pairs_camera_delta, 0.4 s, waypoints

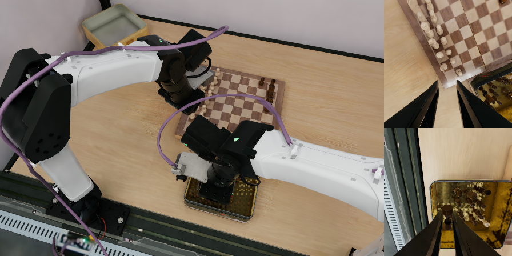R 42 143 668, -18 48 86, 28 -81 52, 15. L -8 -55 761, 20 33 92, 76 54 -35, 28. Camera 725, 0 -52 -85

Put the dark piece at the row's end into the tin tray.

R: position x=+0 y=-2 z=-3 rotation rx=+0.5 ry=-0.3 rz=+0.2 grip=-15 | L: position x=-1 y=-11 z=+11 rotation rx=+2.0 ry=-0.1 rz=-0.6 grip=+1
